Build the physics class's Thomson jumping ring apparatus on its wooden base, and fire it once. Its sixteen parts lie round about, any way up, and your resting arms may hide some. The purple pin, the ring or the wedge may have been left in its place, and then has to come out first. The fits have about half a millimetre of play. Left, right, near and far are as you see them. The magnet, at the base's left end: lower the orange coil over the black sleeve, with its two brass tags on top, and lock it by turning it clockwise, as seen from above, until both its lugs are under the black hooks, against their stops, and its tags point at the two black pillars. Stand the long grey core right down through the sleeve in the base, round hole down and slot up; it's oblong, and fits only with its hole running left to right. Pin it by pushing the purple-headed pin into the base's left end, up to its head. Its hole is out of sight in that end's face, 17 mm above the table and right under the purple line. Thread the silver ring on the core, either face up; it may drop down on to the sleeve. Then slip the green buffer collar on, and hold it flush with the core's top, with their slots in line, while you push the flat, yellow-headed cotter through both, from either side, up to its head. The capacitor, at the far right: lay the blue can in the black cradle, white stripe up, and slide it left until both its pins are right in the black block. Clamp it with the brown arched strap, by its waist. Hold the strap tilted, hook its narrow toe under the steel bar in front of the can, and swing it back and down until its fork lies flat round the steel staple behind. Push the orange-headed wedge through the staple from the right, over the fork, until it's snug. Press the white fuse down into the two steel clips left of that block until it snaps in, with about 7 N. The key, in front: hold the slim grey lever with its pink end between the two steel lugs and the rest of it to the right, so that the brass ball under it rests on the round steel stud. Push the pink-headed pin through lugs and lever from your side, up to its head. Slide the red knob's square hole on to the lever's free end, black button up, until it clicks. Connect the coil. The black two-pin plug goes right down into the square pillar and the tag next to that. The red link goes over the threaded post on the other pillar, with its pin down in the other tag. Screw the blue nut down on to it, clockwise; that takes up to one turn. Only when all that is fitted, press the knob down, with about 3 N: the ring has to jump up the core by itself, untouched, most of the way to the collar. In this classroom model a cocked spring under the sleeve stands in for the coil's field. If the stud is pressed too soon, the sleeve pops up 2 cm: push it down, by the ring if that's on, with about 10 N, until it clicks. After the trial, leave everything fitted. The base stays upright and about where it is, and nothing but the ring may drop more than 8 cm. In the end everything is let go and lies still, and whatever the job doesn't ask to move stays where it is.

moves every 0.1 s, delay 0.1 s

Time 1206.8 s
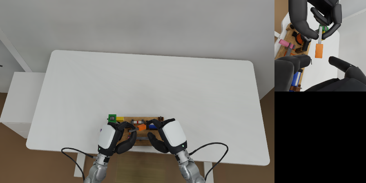C563 R507734328429552548487424563033e554734243 L490738330584521551477429567005e433752248

hold
hold
hold
hold
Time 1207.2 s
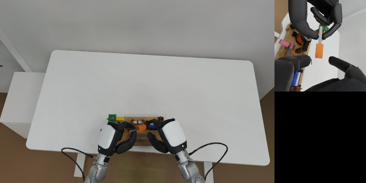C563 R507734329429552548487424564033e554734243 L490738330584521551477429567005e433752248

hold
R495504503498501499500
R491508505497502499500
R490510505497502499500
R491511504497501499500
